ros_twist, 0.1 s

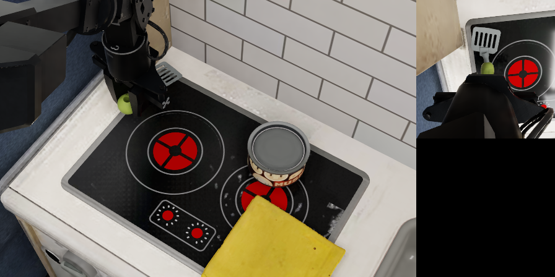R 337 118 44, 0 0 -100, -8 -100 0, 22. Camera 30 -191 635, 44 30 -84, 56 -83 0

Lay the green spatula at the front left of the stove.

twist: {linear: {x: -0.002, y: 0.000, z: 0.004}, angular: {x: 0.00, y: 0.00, z: 0.00}}
gripper: {position: 0.012}
